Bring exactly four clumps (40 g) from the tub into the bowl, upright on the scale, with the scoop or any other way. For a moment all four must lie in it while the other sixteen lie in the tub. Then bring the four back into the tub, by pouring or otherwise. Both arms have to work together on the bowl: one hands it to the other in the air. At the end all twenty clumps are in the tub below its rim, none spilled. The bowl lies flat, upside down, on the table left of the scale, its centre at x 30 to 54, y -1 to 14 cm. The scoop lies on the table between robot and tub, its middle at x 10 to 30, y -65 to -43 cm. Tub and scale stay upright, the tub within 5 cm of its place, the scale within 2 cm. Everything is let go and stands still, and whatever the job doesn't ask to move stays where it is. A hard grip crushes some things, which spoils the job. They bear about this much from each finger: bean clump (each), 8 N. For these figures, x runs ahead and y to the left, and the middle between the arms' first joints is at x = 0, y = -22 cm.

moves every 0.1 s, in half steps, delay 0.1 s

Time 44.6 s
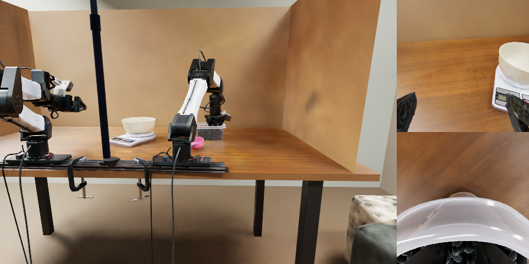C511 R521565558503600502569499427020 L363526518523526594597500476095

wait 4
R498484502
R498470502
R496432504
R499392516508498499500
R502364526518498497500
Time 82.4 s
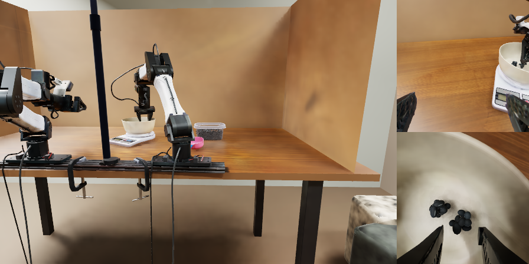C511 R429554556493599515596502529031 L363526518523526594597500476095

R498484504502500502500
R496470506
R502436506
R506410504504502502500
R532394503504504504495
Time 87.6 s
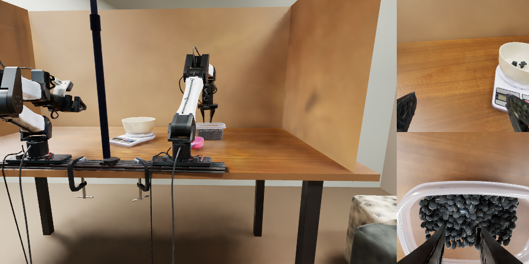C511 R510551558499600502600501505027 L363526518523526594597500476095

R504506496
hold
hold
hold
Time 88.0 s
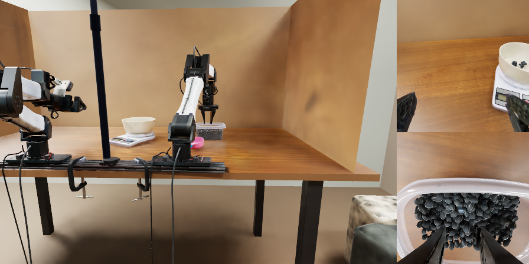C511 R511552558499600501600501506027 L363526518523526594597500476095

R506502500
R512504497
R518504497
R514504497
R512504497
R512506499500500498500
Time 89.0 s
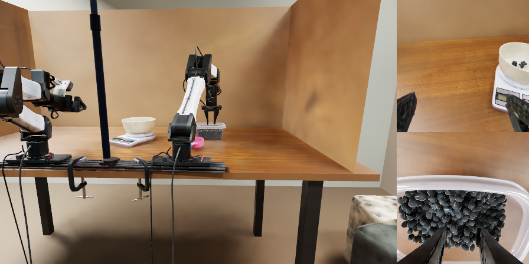C511 R516552557500600501600500505027 L363526518523526594597500476095

R514514499
R514514499
R514516497498500498500
R510520497
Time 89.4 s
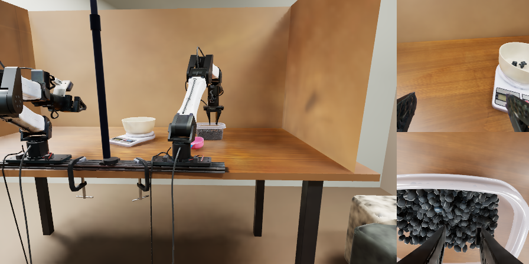C511 R518553557501600502600499505027 L363526518523526594597500476095

R506522498
R502524498
R502524498
R502526496
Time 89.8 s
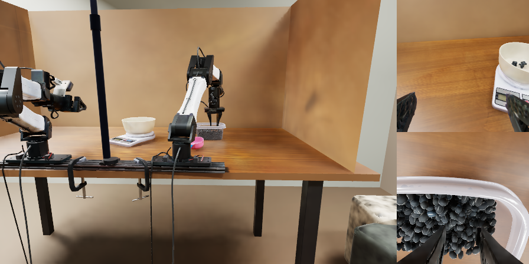C511 R519556557502600502600498505027 L363526518523526594597500476095

R502526496
R502526496
R502526498
R500526496
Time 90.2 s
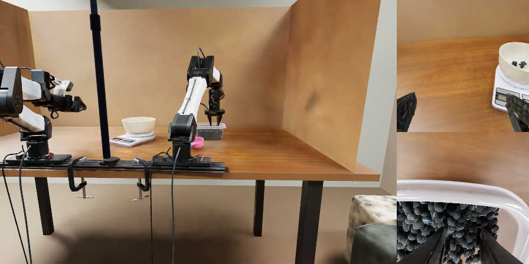C511 R520559557502600502600498505027 L363526518523526594597500476095

R500526496
R500526496
R500526498
R500520496
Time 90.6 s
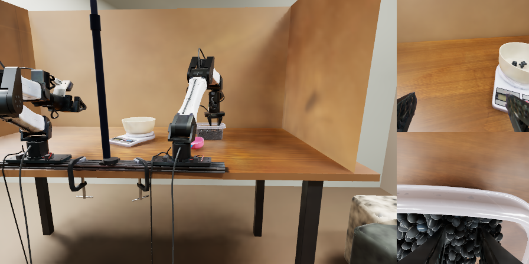C511 R520562557502600502600498505027 L363526518523526594597500476095

R500520496
R502522496
R502520498
R500516496
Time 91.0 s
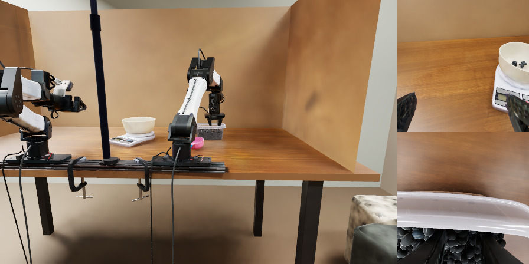C511 R520564557502600502600498505027 L363526518523526594597500476095

R500510496
R500508498
R500508498
R500508498
R500508498
R500508498
R500508498
R500506498
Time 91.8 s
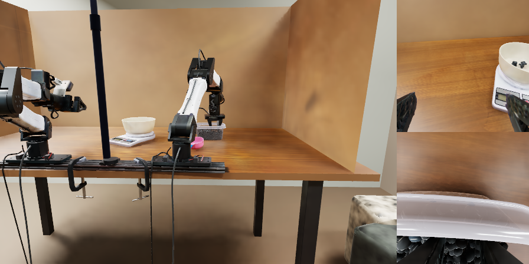C511 R520564557501600501600499505027 L363526518523526594597500476095

R500504498
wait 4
R500502498498500500494
R500502498498500500494
hold
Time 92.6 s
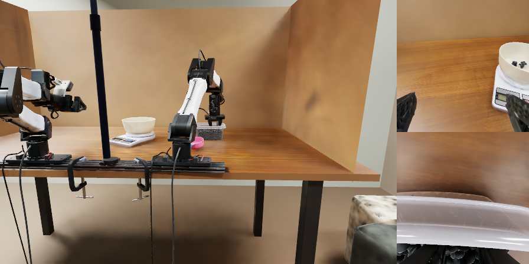C511 R520565557501600501600499505023 L363526518523526594597500476095

hold
hold
hold
hold
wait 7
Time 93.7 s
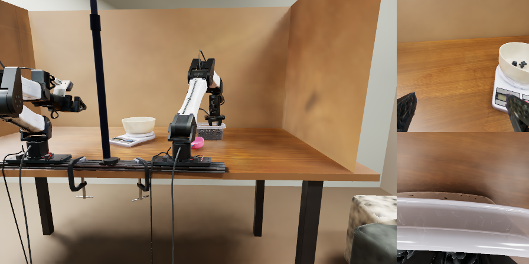C511 R520565557501600500600499505022 L363526518523526594597500476095

R500498502502500500505
R500498502502500500505
hold
hold
hold
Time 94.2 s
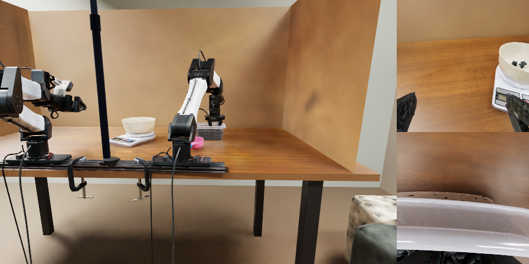C511 R520565557501600500600499505026 L363526518523526594597500476095

hold
hold
hold
hold
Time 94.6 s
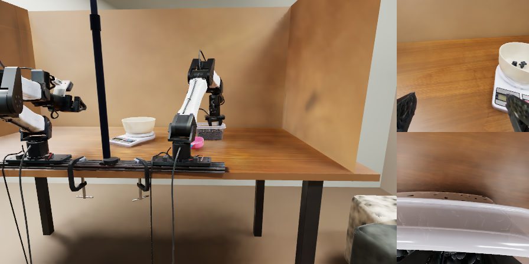C511 R520565557501600500600499505026 L363526518523526594597500476095

hold
R500498500500500500494
R500498500500500500494
hold
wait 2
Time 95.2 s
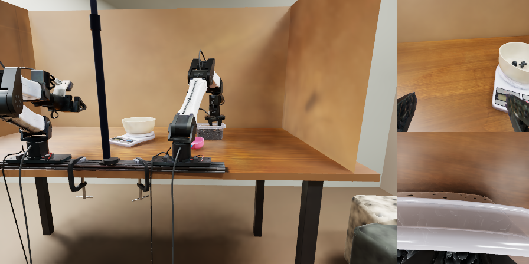C511 R520565557502600500600498505021 L363526518523526594597500476095

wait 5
R500486504
R500474506504500500500
R503442512
R503412510
R495378512508498497500
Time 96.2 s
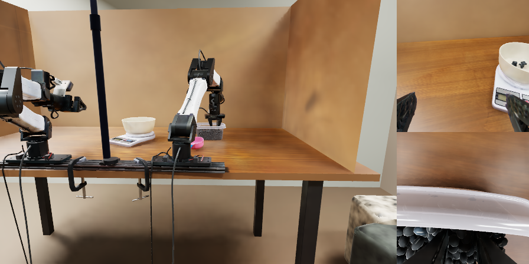C511 R520562556501600498600499505021 L363526518523526594597500476095

R487360517512498497500
R463364515518496499500
R441380511524496498500
R414416499516494501500
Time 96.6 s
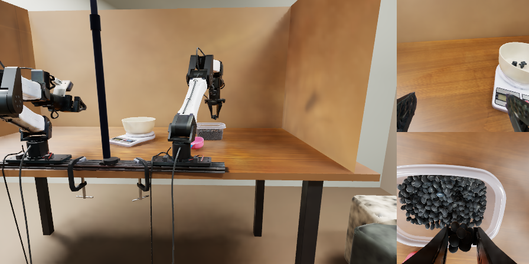C511 R519543556502600501600498506021 L363526518523526594597500476095

R397422496514494503500
R397436492510496505500
R429458492506500506500
R429472492504502506500
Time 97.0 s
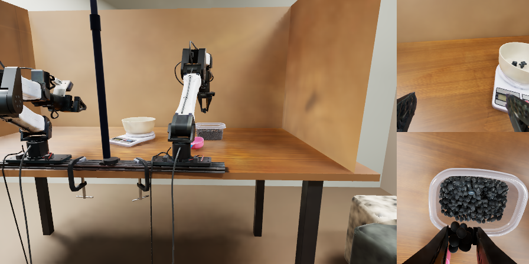C511 R505535556501600505599498512021 L363526518523526594597500476095

R421474492506502506500
R405472489508500505500
R424464498512500505500
R425464496512500505500
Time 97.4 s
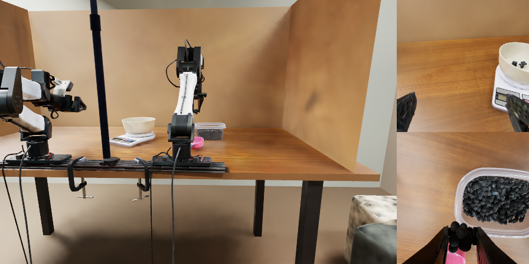C511 R494536555499600503599500514021 L363526518523526594597500476095

R421468496512500505500
R409470491512500505500
R423470494512500505500
R423468492512500505500
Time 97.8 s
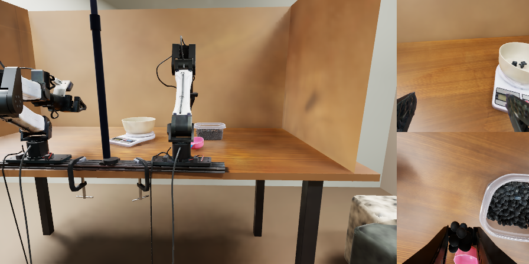C511 R482536554498600506599501517021 L363526518523526594597500476095

R421468492512502505500
R409470491512500505500
R427470492510500505500
R427470492510502505500
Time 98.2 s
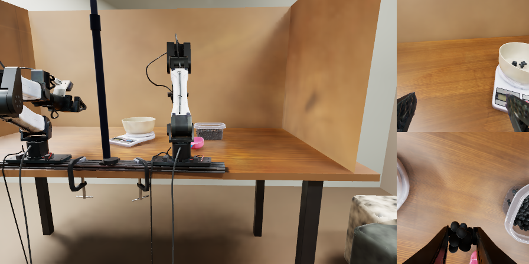C511 R470536554497600508598502520021 L363526518523526594597500476095

R423470494512502505500
R411470493512500505500
R427470492510500503500
R429472496510502505500
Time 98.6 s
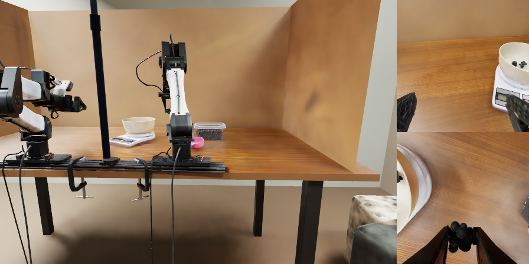C511 R459536553495599509597502522021 L363526518523526594597500476095

R426476502512502505500
R412478505514502505500
R428478506512500505500
R428480508512502505500
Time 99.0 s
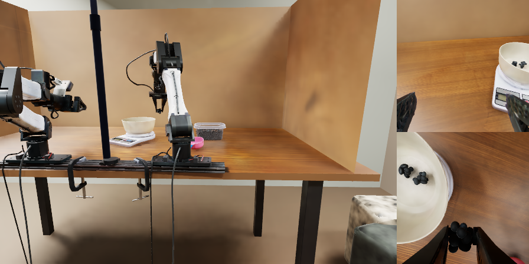C511 R447535551494599511597503525021 L363526518523526594597500476095

R425486510510502503500
R410492509510502503500
R426498504508500503500
R432510501506502502500
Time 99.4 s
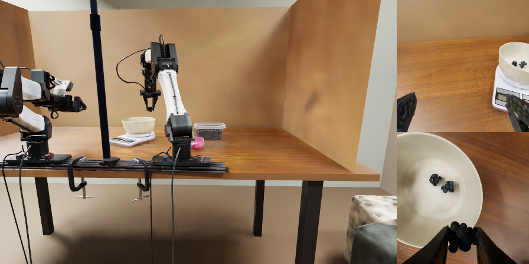C511 R436534551492599515596504527021 L363526518523526594597500476095

R430518507506502504500
R429524510506502502500
R432542507
R447548510506502502500
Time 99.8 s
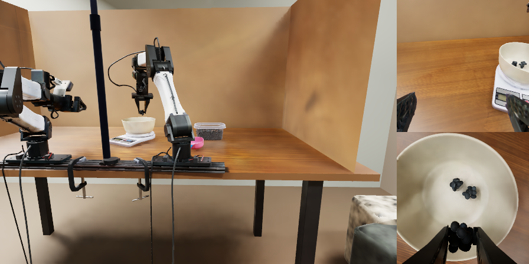C511 R426538551491598515596505529021 L363526518523526594597500476095

R465550509
R482546497498504496500
R488548495496504494500
R488546499
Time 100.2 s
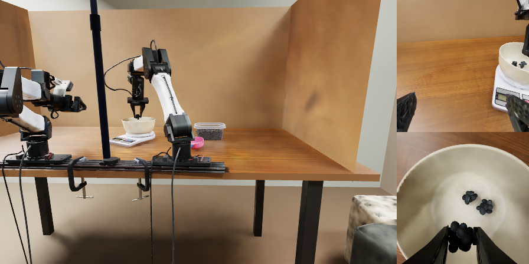C511 R421543553489598518596505529021 L363526518523526594597500476095

R488544499
R490542497
R490538497
R490532497
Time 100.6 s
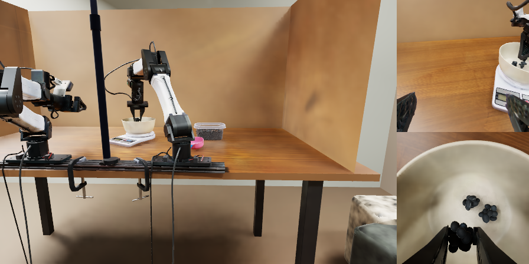C511 R420548554490598518596505529021 L363526518523526594597500476095

R490532497
R492532497
R492534495
R492530495
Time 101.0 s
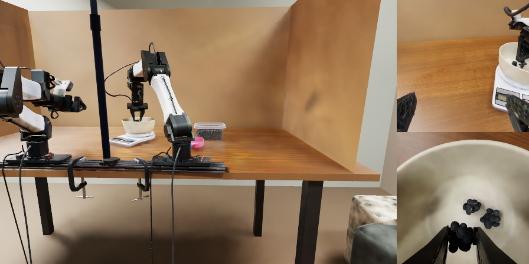C511 R420550554489598518596505529021 L363526518523526594597500476095

R493524492
R491518493
R492516495
R492514495
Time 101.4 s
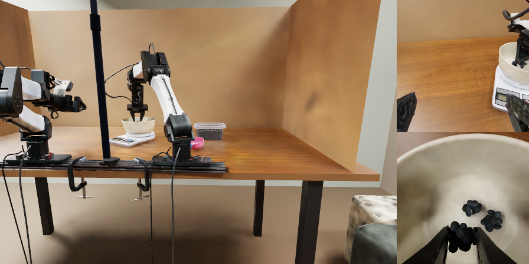C511 R420552554490598517596505529021 L363526518523526594597500476095

R492514495
R492514495
R492514495
R492514495
R494514494
R498512496
R502506498
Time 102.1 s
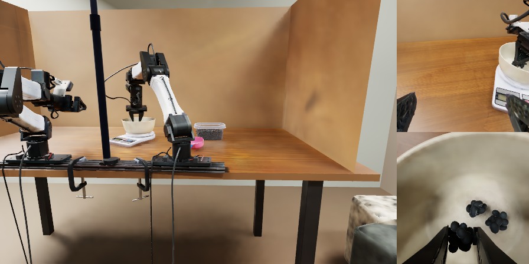C511 R419553554491598517596504528021 L363526518523526594597500476095

hold
hold
R500502500500502500511
R500502500500502500511
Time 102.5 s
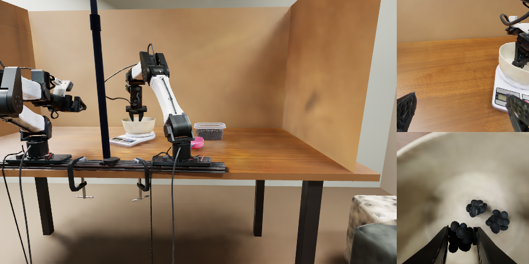C511 R419553553491598517596504528023 L363526518523526594597500476095

R500502500500500500506
hold
hold
hold
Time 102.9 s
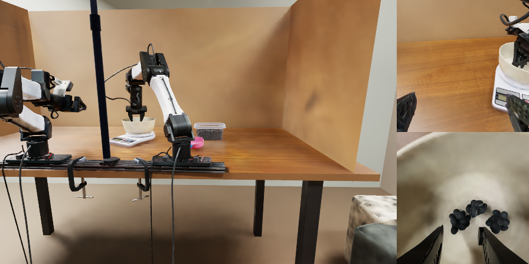C511 R419553553491598517596504527031 L363526518523526594597500476095

R498488502502500502500
R498474504
R504436506
R509398509
R528368520509504507494
R550364520511506509494
R575408516507506508500
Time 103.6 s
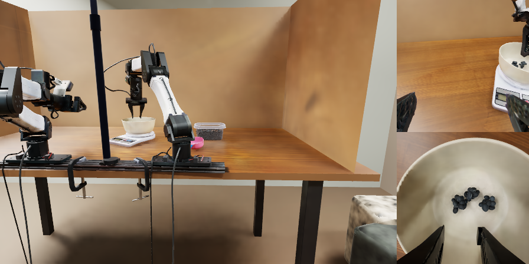C511 R421541552493599514596503527028 L363526518523526594597500476095

R590436519506506506500
R593448509504504506500
R591448503504502506500
R589448503506500506500
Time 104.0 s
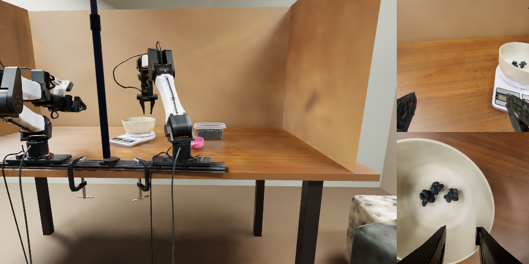C511 R436538554496599512598502520026 L363526518523526594597500476095

R589452503506500506500
R562454501506498506500
R562456501506498506500
R568458499506498506500
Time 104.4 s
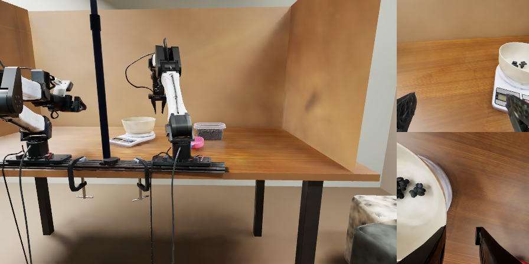C511 R449538555497599510599502517026 L363526518523526594597500476095

R580458496504498506500
R564454501508500505500
R564456501508498505500
R570460499506498504500
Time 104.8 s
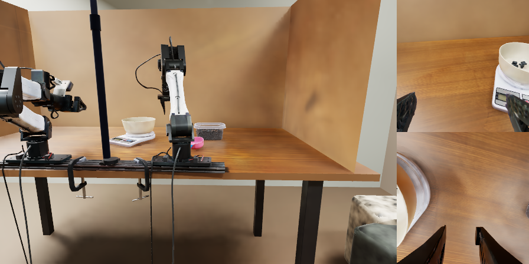C511 R461539555497600507599502514026 L363526518523526594597500476096

R580462500504500504500
R566460499506500504500
R566462501504500504500
R568466501504498502500
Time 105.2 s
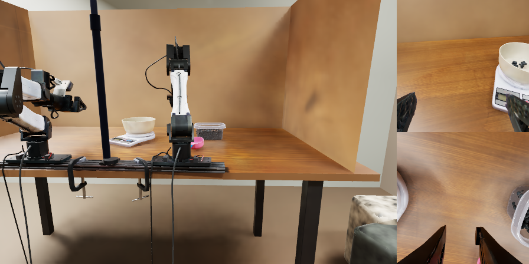C511 R472539556498600507599501511026 L363526518523526594597500476096

R579470506504500502500
R563470509506500502500
R565472511506500502500
R571478508502498500500
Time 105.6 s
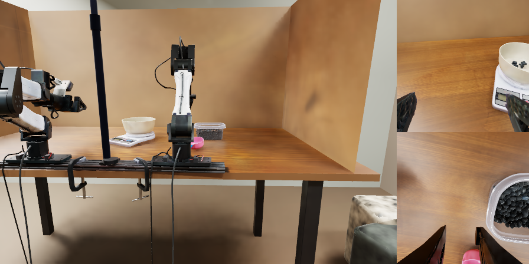C511 R483538555498600505600501509026 L363526518523526594597500476096

R583482510502500500500
R569486509
R569490507502500500500
R573490506500498500500
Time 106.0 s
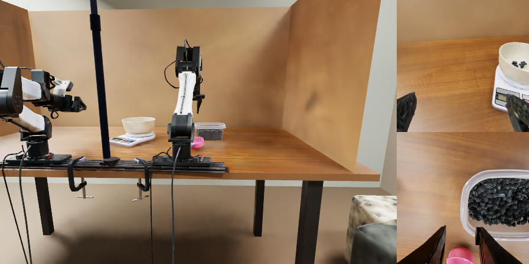C511 R494538556499600504600501506026 L363526518523526594597500476096

R583494510500498498500
R587512507500500498500
R575522504500500498500
R556526502
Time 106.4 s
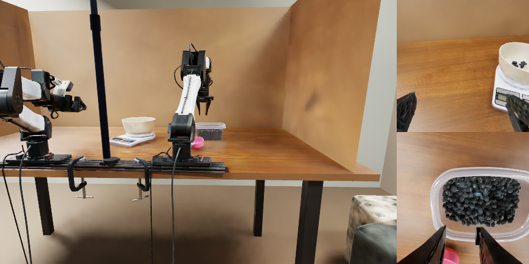C511 R506541556499600501600501504026 L363526518523526594597500476096

R539518505502498500500
R528522498
R520528496
R518530497
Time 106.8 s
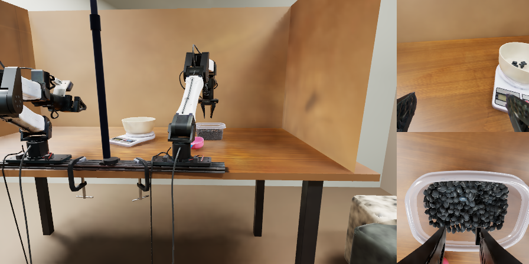C511 R511545557500600502600500504026 L363526518523526594597500476096

R516524495
R516518497
R516516495
R514514497
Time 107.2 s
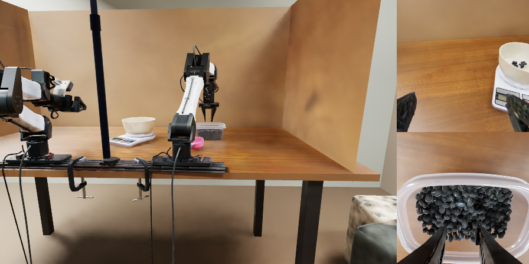C511 R512549557500600501600500504026 L363526518523526594597500476096

R514516495
R512516495498498500500
R512510495
R512506495
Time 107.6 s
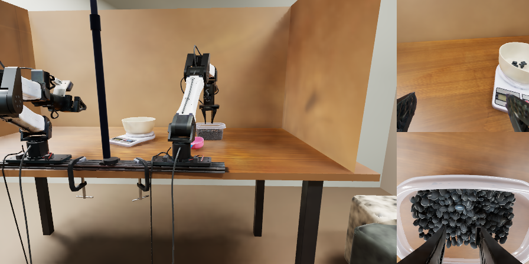C511 R512552557500600501600500504026 L363526518523526594597500476096

R512504497
R512502497
R512502497
R512500497
R512500497
R510500497
R510500497
R512500497
R512500497
R512500497
R510500497
R512500497
R510500497
R508500497
